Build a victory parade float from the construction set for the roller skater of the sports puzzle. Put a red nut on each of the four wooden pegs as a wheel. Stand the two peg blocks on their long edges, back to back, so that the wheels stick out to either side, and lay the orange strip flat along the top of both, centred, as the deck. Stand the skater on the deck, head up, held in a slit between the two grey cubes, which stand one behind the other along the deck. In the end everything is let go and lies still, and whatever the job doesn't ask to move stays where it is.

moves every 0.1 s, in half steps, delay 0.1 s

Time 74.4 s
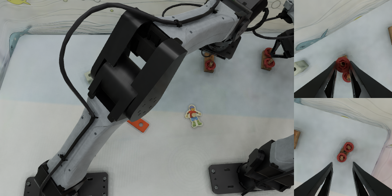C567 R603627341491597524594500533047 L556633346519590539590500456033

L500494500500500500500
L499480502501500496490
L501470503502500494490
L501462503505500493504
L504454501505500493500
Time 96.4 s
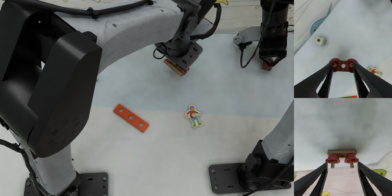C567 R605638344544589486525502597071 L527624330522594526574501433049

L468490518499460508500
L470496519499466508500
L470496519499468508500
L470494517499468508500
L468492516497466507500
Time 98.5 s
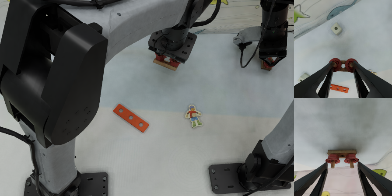C567 R605638344544589487525502597071 L519622332505597524592505462049

L475506497480460501500
L475510499478456501500
L475510497477454498500
L480510497476452495500
L482510496475452493500
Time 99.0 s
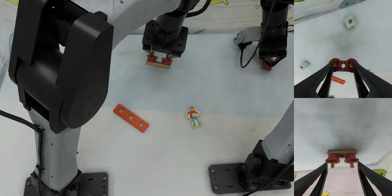C567 R605638344544589487525502597071 L513622332496599511599506485049

L485512494475452493500
L485512494476452491500
L487512495474452488500
L487510495475454486500
L489510494473454486500
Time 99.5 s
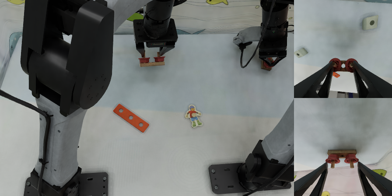C567 R605638344544589487525502597071 L507623333496600496599504515049

L490510492473454486500
L492512493474452484500
L491512495475452482500
L491510495475452480500
L493508495475454480500
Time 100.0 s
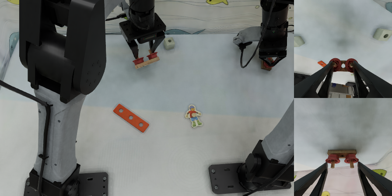C567 R605638344544589487525502597071 L502624334507598483590502544049

L496508494474454478500
L498510495475454476500
L497510497475454476500
L497512497476454474500
L498516495476454474500
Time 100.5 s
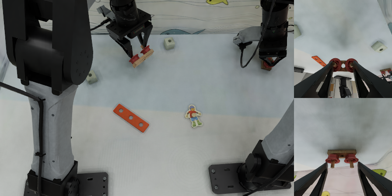C567 R605638344544589487525502597071 L498624336522595478574499567049

L499520491476454472500
L499518491476454472500
L499510491479454471500
L500504496482454468500
L501500496485454467500
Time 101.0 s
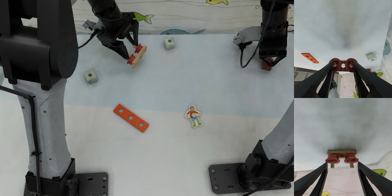C567 R605638344544589487525502597071 L494628339543588478548498588049

L503492497487454467500
L508492495491466473500
L514496490492478480500
L515500489496488483500
L516500487496494488500
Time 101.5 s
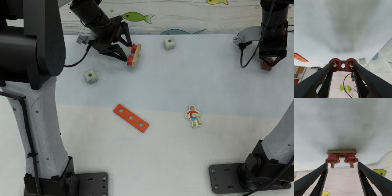C567 R605638344544589487525502597071 L491633342556581485527499596049

L514500486497498490500
L516502487496500492500
L516508485496502492500
L516512485496502494500
L515514482496502494500
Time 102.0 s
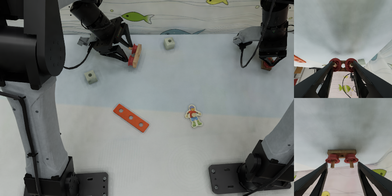C567 R605638344544589487525502597071 L492634342558581487525498597049

L513512481494502493500
L514510480494502493500
L513508481494502493500
L514508480494502493500
L513508481494502493500
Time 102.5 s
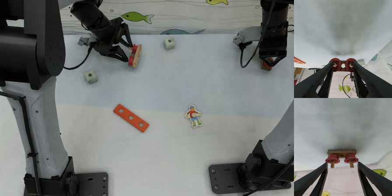C567 R605638344544589487525502597071 L492635342558581487525497597049

L512504485496502494500
L512500492
L508500495
L508500496
L505500498
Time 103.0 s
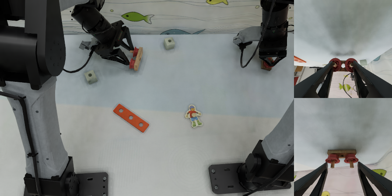C567 R605638344544589487525502597071 L493636340560579485525499597049

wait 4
L497506501499502504500
L497510501495502507500
L497514503495502509500
L493516506493502512500
L492512510498502512500
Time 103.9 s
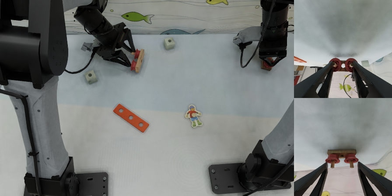C567 R605638344544589487525502597071 L494637339559579482527502596049

L491508512500502511500
L492504510501500509500
L492504510500500506500
L495502509500500506500
L495502509
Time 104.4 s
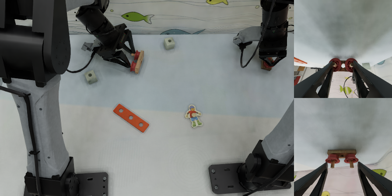C567 R605638344544589487525502597071 L493638340556580481527503596049

L495502507
L497502503
hold
hold
hold
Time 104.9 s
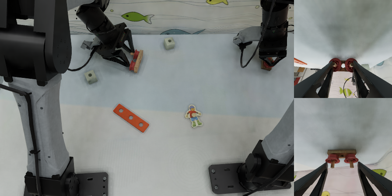C567 R605638344544589487525502597071 L493639341555582481528503596049

hold
L499502502
L499506502
R500500500500500500470 L499504502500500500526
R500500500500500500470 L499502502500500500526
R500500500500500500486 L499500502502500501514
R500500500500500500493
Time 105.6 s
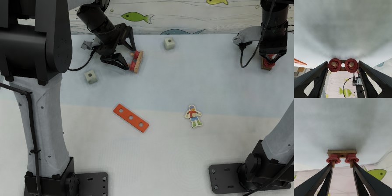C567 R605637344544589487525502597050 L493639341554582481527504596074

R500500500500500500493
R500500500500500500493
R494480498503500503490 L501484498503500499500
R489464496504500506490 L501466498504500500500
R465456496509500516490 L501438492506502500500
R442452500516500527490 L502410490510502502500
R447458504517500523490 L502412501516502502500
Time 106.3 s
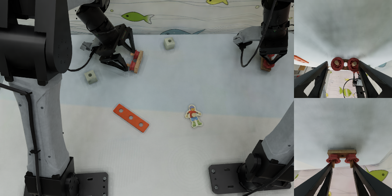C567 R603636342540590485525504597049 L493637339554582478528507596074

R431468502516500532490 L502414494519504505500
R416476496515500540490 L501424475515506510500
R428482492512500532490 L501442475510506508500
R418484491514498537490 L499450463511508511500
R408490485512498543490 L495462451509508516500
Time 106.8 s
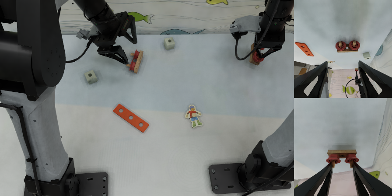C567 R593631344525597494525499597049 L494625337550585483531501595074

R423496482508498537490 L495470456508506514500
R416494484509500540490 L496468454510508514500
R407494480510500542490 L494474449511508517500
R422494481508498535490 L493480457510508514500
R415492481509498540490 L494482447515510518489
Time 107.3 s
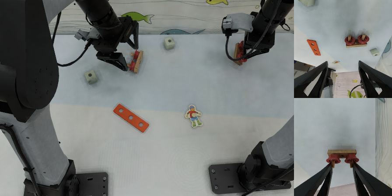C567 R578629343502600501525499597049 L495620327541590484537500593074

R411494482509500544490 L492486431517512523489
R420496479508500537490 L493488438514510520495
R418492478507498539490 L493492438518510522491
R417492477509498540490 L489504432519510524491
R419492476507498539490 L489508427516510525495
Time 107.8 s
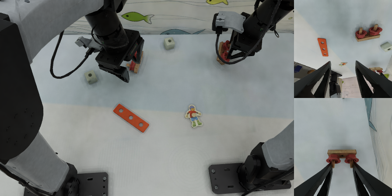C567 R567629342483598507525498597049 L496619317531594488544497590060

R415492475506498541490 L489514432519510524500
R415492477506500541490 L488528434521510525500
R417494476506500541490 L485534431519510524500
R412492472505498543490 L484546441518508522500
R407492470504498546490 L484558451518506520500
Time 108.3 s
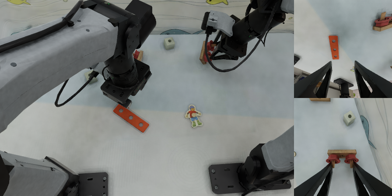C567 R553629342461591515525495597049 L497625299515599496556495583055

R418492469502498541490 L484554462513502518500
R412492467502498546490 L482550474510500514500
R403492468505498551490 L485548490510498508500
R422490464500498540490 L486534493506498507500
R420492457495496543490 L484518492502498505500
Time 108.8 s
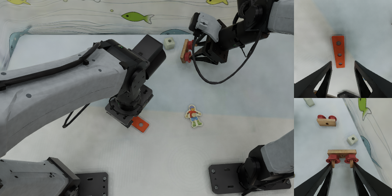C567 R538629341441578521525493597049 L497636293507600503559493580055

R415492464500498545490 L489508496
R408496461500496547490 L489508496
R413500453493496547490 L489506496
R425502455491496541490 L489506496
R434512454486496537490 L493504497
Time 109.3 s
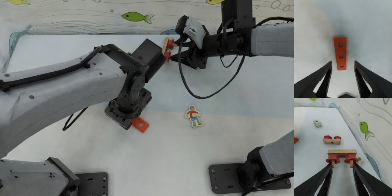C567 R522628341423557528526487596049 L496637293506600503559494581055

R445522454482496532490 L496500500
R454536453478496526490
R465546457477496517490
R472548462479496511490
R481546465480496508490
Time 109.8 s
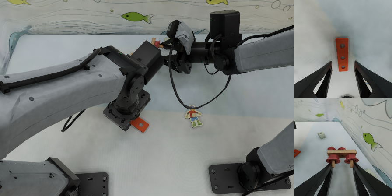C567 R513629339414543529527490596049 L495638292505600504559494581055

R487536465483496504490
R491534467486496503490
R490532471489496502490
R492538471487496500490
R492540471487496500490
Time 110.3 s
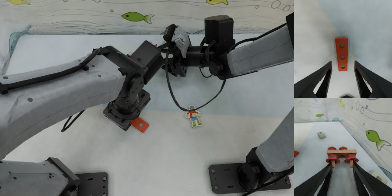C567 R511632339413542527527493596049 L495637293505600504559494581055

R493536474490498498490
R495532474490498498490
R497526473490498498490
R499524474492498499490
R498522476492498499490
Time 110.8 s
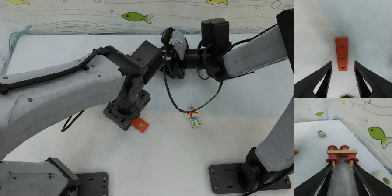C567 R510635339413542527527494596049 L495637293505600504559494581055

R499522474492498499490
R499524474490498498490
R499518478492498499490
R500510487
R498504493
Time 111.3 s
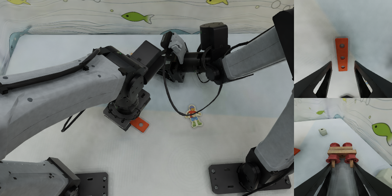C567 R509637336413543525526497596049 L495637293505600504559494581055

R500502496
hold
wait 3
R496500500 L500510500497500501500
R492502504 L500518500495500502500
R490504503 L501524498494500504500
